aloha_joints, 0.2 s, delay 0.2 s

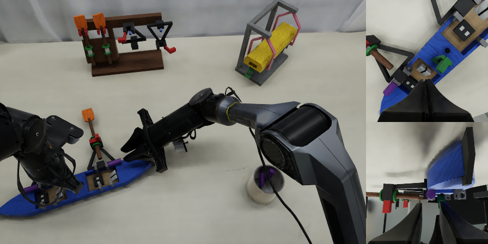R joints 36 136 -88 77 60 54, 296 119 64, -26 82 -50, -95 -31 0, 20. L joints -11 85 -42 5 52 15, 222 267 98, 1 9 -100, -52 -85 -8, 0. Camera -12 7 713, 52 -2 -85, -2 -100 2
[-0.188, 1.488, -0.727, 0.094, 0.905, 0.254, 0.00, 0.621, 2.374, -1.531, 1.352, 1.039, 0.949, 0.20]

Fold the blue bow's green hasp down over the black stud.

[-0.234, 1.572, -0.706, 0.101, 0.816, 0.195, 0.00, 0.621, 2.374, -1.531, 1.352, 1.039, 0.949, 0.19]
